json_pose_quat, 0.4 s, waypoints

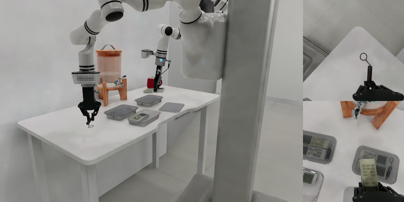R 316 -101 110, 13 3 -99, 30 -96 1, 43. L 321 397 81, 0 0 -100, 79 61 0, 12. Camera -394 1014 425, 53 -80 -28, -83 -56 0
{"right": {"position": [0.316, -0.101, 0.110], "rotation": [0.006, -0.986, -0.150, -0.067], "gripper": 0.043}, "left": {"position": [0.321, 0.397, 0.081], "rotation": [0.001, -0.443, -0.897, 0.001], "gripper": 0.012}}

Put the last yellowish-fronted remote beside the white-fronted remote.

{"right": {"position": [0.265, 0.016, 0.101], "rotation": [0.056, -0.881, -0.464, -0.071], "gripper": 0.030}, "left": {"position": [0.320, 0.397, 0.081], "gripper": 0.000}}
